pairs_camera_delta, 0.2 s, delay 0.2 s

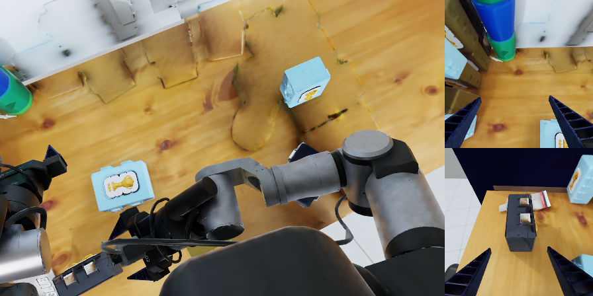R -209 227 886, -74 50 44, -48 -86 16, 86. L -384 21 826, -28 -52 81, 92 -38 7, 103. Camera 1016, 0 -18 -98

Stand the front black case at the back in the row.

R: position x=-9 y=+4 z=+7 rotation rx=-0.1 ry=+0.1 rz=+0.3 grip=+1 | L: position x=+0 y=+0 z=+0
